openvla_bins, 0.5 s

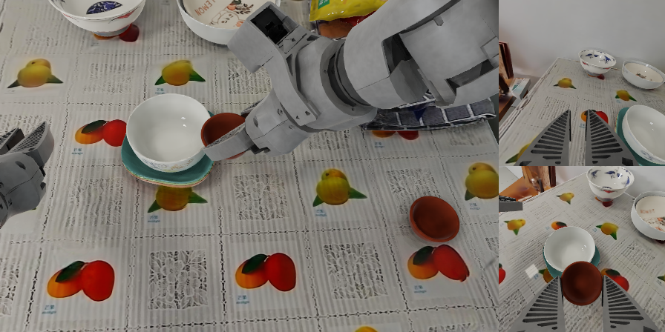R -25 -45 558, -47 14 87, 61 -66 44, 71. L -286 -41 532, -14 -43 89, 97 -23 4, 27. Camera 574, 7 -51 -86

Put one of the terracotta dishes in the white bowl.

74 111 132 129 127 129 131 128 128 128 128 128 128 60
